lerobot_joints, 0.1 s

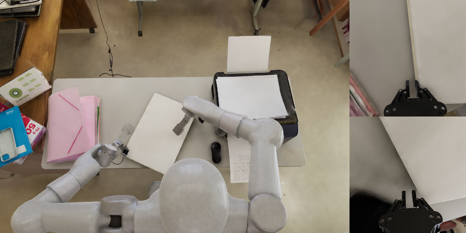R joints 76 9 -111 -61 -8 14 68, 481 -71 30, 12 -19 -98, 70 71 -5, 14. L joints -11 76 52 -114 -68 39 17, 324 320 27, 37 -7 -93, -45 -89 -12, 13. Camera 28 41 1328, 34 1 -94, 1 -100 -1
{"right_j1.pos": 75.7, "right_j2.pos": 9.1, "right_j3.pos": -110.6, "right_j4.pos": -61.1, "right_j5.pos": -8.0, "right_j6.pos": 13.9, "right_j7.pos": 67.8, "right_grip.pos": 20, "left_j1.pos": -11.4, "left_j2.pos": 75.8, "left_j3.pos": 51.9, "left_j4.pos": -113.5, "left_j5.pos": -68.1, "left_j6.pos": 39.4, "left_j7.pos": 16.7, "left_grip.pos": 19}

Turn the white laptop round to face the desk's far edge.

{"right_j1.pos": 75.5, "right_j2.pos": 9.2, "right_j3.pos": -110.1, "right_j4.pos": -62.3, "right_j5.pos": -7.9, "right_j6.pos": 16.2, "right_j7.pos": 66.8, "right_grip.pos": 21, "left_j1.pos": -13.2, "left_j2.pos": 76.2, "left_j3.pos": 52.7, "left_j4.pos": -109.9, "left_j5.pos": -61.2, "left_j6.pos": 38.4, "left_j7.pos": 5.2, "left_grip.pos": 21}
